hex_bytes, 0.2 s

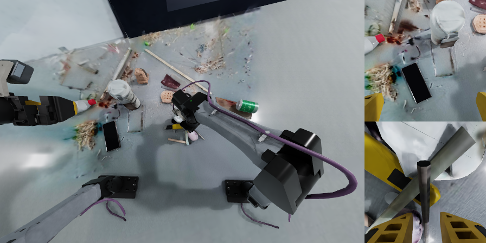R 34 530 133, 0 100 -1, 69 1 73, 24. L -362 254 122, 2 88 48, 100 1 -5, 93. Camera 571, -2 96 28, 100 2 0

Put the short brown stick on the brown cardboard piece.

7FB800813800800800C08800800800800800800000
